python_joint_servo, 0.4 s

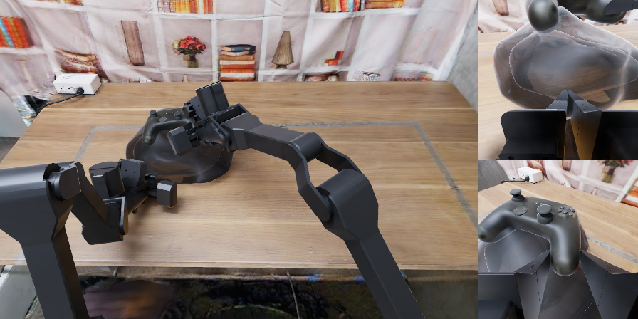R joints 36 141 116 -8 0 0, 550 141 105, 68 49 -55, 58 -81 0, 34. L joints 8 119 38 58 21 10, 458 252 25, 90 -24 -37, -26 -97 -1, 0. Camera -85 19 638, 70 1 -72, 0 -100 -1
right.servo_j([0.625, 2.464, 2.026, -0.137, -0.005, -0.004])
right.gripper.move(0.034)
left.servo_j([0.145, 2.084, 0.655, 1.018, 0.367, 0.170])
left.gripper.move(0.000)

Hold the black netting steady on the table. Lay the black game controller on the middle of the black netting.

right.servo_j([0.626, 2.549, 1.941, 0.036, 0.000, -0.007])
right.gripper.move(0.000)
left.servo_j([0.147, 2.079, 0.659, 0.980, 0.371, 0.172])
